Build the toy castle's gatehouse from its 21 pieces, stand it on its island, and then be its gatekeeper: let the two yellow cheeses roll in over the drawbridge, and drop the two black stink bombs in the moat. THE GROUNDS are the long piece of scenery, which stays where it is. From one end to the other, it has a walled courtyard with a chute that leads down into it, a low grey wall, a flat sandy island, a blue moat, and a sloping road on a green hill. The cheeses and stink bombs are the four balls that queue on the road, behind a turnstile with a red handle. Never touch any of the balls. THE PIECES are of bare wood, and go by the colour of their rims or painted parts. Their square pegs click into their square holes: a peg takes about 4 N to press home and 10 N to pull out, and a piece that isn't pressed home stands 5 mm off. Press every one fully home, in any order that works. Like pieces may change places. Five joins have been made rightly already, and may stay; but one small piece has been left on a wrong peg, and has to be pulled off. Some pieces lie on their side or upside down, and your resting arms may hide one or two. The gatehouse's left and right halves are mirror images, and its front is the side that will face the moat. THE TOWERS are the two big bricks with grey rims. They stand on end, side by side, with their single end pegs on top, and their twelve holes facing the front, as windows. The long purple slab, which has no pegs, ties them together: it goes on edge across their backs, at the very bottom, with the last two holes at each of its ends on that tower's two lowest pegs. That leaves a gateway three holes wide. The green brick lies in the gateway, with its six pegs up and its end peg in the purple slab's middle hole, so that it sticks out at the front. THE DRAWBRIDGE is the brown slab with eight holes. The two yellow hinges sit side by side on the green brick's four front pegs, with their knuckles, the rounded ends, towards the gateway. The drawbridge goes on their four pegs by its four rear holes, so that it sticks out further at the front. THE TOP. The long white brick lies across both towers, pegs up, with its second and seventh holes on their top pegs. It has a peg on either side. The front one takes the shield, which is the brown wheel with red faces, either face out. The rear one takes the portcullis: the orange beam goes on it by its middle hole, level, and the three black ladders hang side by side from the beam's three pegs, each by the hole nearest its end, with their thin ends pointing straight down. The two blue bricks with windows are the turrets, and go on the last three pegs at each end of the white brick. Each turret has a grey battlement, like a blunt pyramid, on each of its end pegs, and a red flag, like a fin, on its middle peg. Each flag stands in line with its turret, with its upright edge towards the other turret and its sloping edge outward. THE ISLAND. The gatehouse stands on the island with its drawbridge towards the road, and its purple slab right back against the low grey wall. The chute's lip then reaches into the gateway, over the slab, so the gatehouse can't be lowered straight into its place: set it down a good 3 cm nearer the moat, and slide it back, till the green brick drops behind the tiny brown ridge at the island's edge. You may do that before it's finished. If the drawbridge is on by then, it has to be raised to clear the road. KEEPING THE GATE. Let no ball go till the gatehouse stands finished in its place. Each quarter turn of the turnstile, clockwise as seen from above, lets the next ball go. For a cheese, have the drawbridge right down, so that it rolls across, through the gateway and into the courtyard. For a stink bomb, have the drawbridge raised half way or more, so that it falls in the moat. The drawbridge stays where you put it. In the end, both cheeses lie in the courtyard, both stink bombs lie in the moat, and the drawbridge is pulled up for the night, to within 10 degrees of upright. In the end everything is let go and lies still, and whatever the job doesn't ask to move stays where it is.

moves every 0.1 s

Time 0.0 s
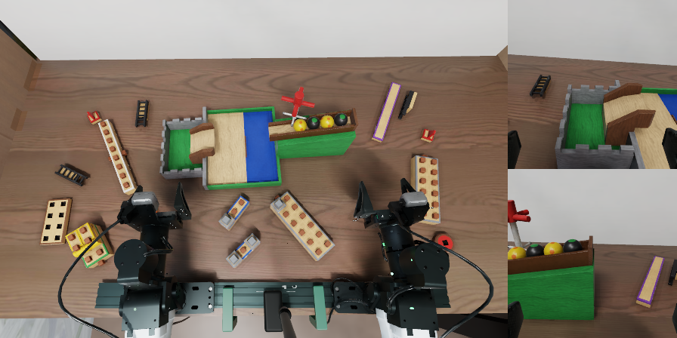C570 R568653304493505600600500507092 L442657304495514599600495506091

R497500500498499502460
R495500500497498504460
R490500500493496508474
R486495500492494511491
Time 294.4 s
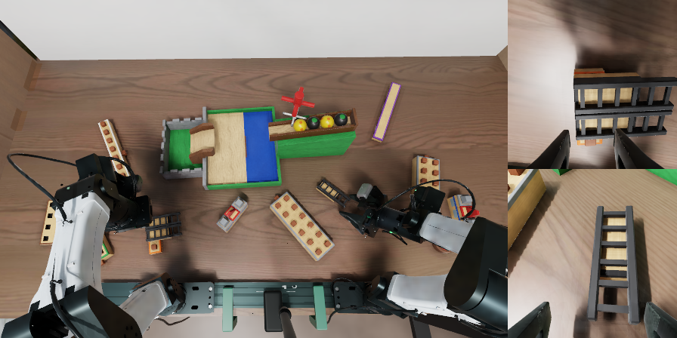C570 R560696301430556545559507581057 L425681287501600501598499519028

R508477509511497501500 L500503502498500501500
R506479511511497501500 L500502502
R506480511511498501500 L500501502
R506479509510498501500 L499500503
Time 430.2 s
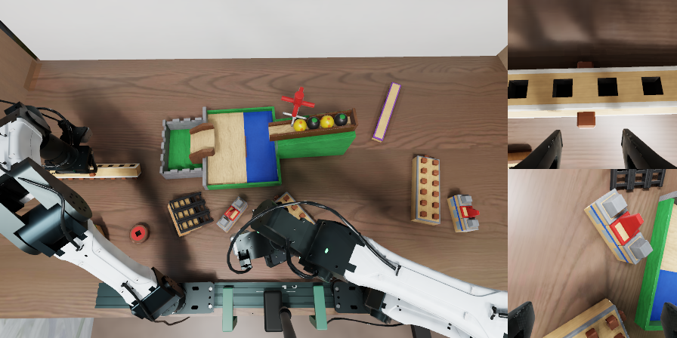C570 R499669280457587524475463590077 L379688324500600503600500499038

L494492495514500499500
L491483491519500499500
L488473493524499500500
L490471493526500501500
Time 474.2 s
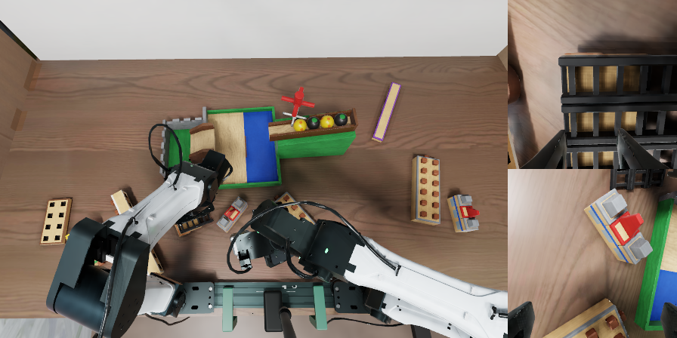C570 R499669280457587524475463590077 L448689294457590498582540541032

L495504497498501503500
L497503499
L498503499
L498502499
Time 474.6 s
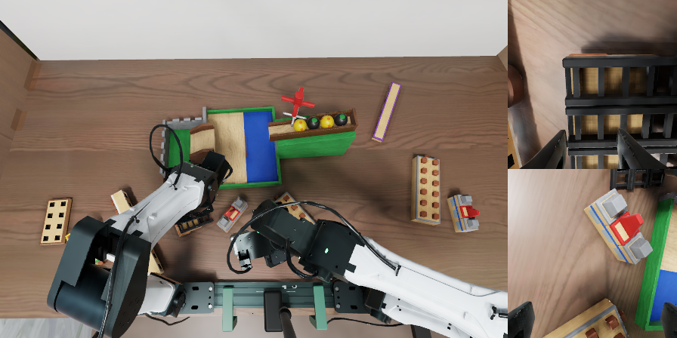C570 R499669280457587524475463590077 L447690294455589498582542540032

L499502499
L499502499
L499502499
L499502499
L499502499
L499502499
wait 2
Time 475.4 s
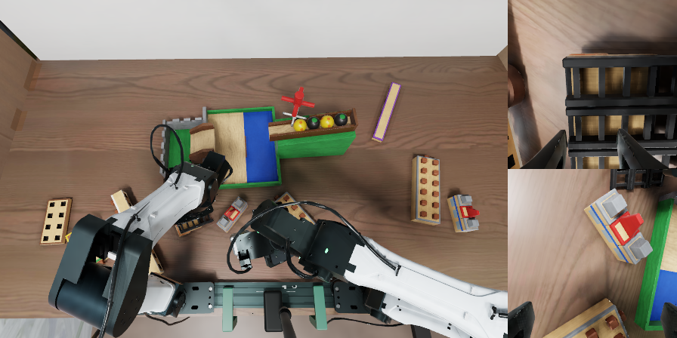C570 R499669280457587524475463590077 L447690293455589497582542539032

hold
L498503500
L496506500
L495506499
L497504498
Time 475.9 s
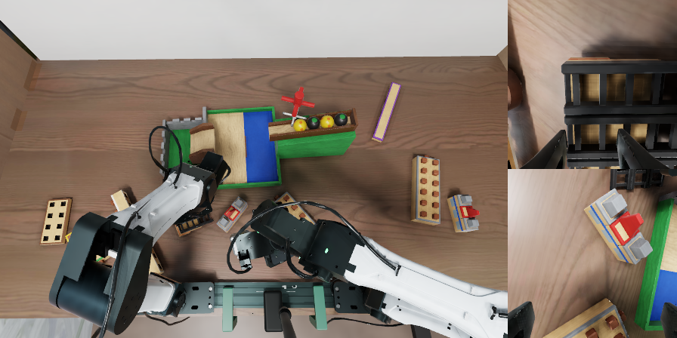C570 R499669280457587524475463590077 L446692294455589497581542540032

L499502499
hold
hold
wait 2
L500500499500500500476
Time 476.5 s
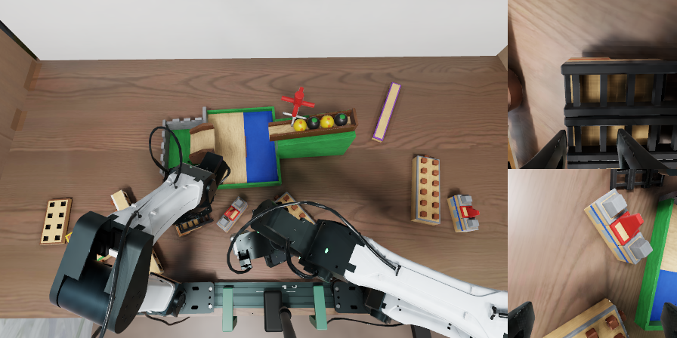C570 R499669280457587524475463590077 L446692294455589497581542539026

L500500499500500500476
L500500500500500500489
L500500500500500500490
L500500500500500500490
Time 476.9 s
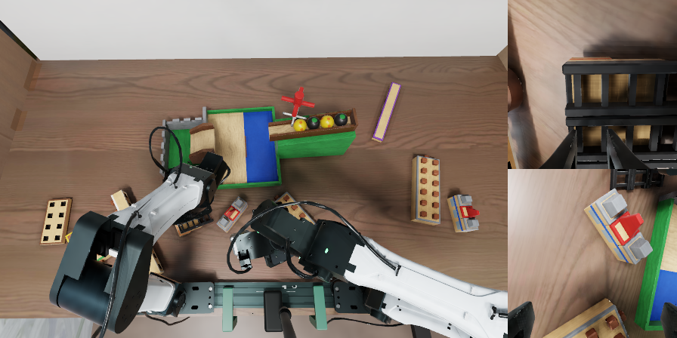C570 R499669280457587524475463590077 L446692294455589497581543539019

L500491499
L499483499
L488470499500497496490
L479460503502494492490
L470452505505492485490
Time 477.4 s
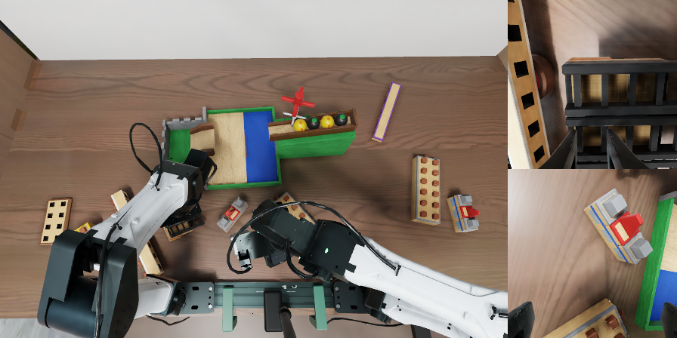C570 R499669280457587524475463590077 L439685290457590490579543544019

L465450501505494481490
L463452494508497478490
L466455491512501477490
L473463490516505481490
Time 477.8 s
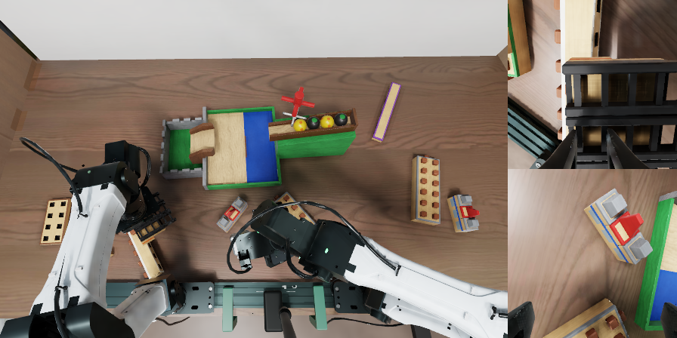C570 R499669280457587524475463590077 L423672285476597491578524558019

L481470494517509485490
L488476497516510489490
L495489501514510492490
L499497505513509494490
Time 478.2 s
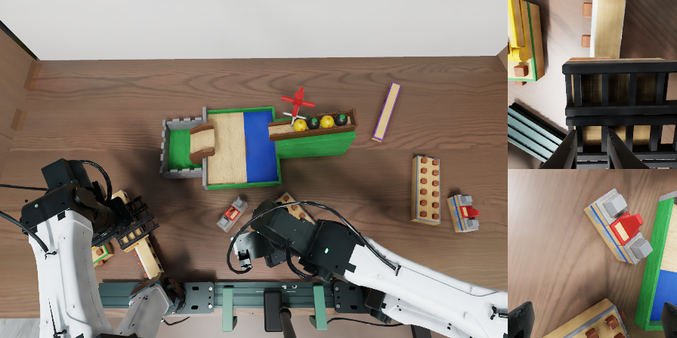C570 R499669280457587524475463590077 L416667281485599503581510558019

L502503505511508495490
L504506502509506495490
L505502503507505496490
L505501505506504498490
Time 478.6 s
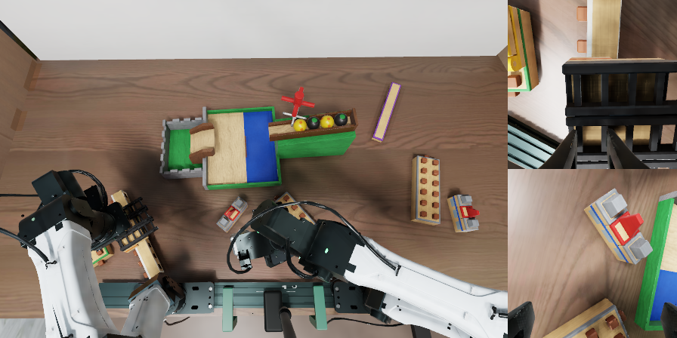C570 R499669280457587524475463590077 L415670280488599509584505555019

L505502506505503498490
L505503505505502498490
L505504505505502498490
L504503505505501499490
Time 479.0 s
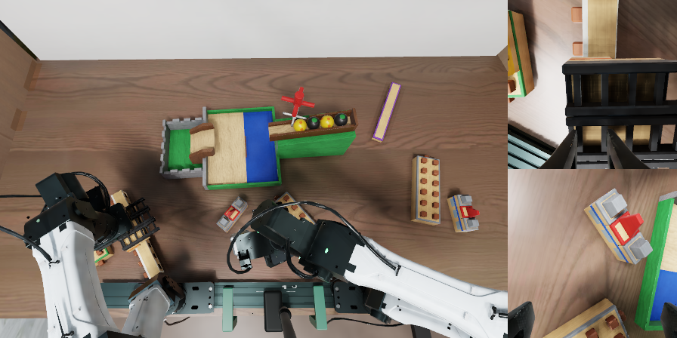C570 R499669280457587524475463590077 L416673280489599510584504553019

L505500504504501499490
L504497504504501499490
L504495505504501499490
L503495505504501499490
L503495505504501499490
L504495505504501499490
L504495505504501499490
L503495505504501499490
L503495505504501499490
L503495505504501499490
L503495505504501499490
L503495505504501499490
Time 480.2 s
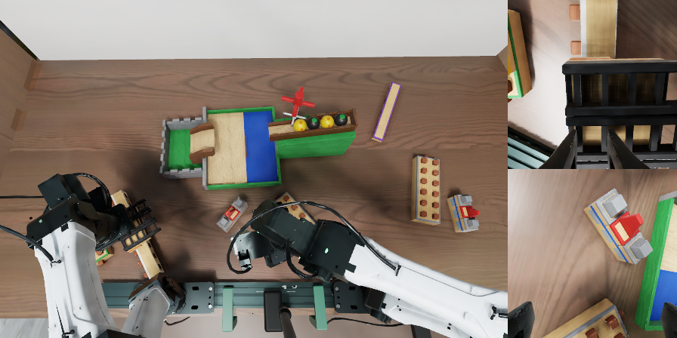C570 R499669280457587524475463590077 L416674280490599510585504553019

L503495505504501499490
L502496504503500499490
L501497503
L501497503
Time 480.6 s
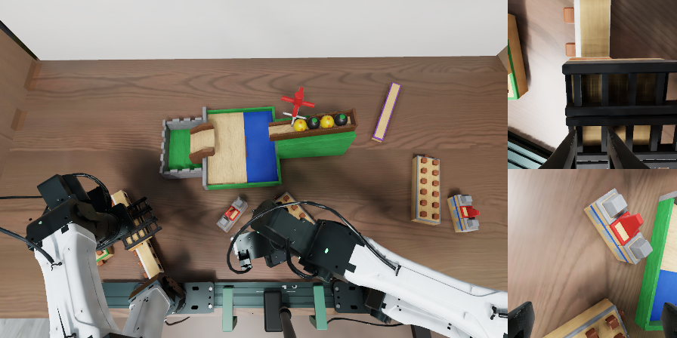C570 R499669280457587524475463590077 L417673281490599512585502553019

L500497502
L500497502
L500497502
L500497502
L500497502
L500497502
L500497502
L500497502
L499497502
L499497502
L499497502
L499497502
L499498502
L499497502
L499498501
L499498502
L499498502
L499498501
L499498501
L499498502
L499498501
L499498501
L499498501
L499498502
L499498501
L499497502
L499498502
L499498501
L500498501
L500498501
L499501501501500501490
L500504501502501501490
L500507501
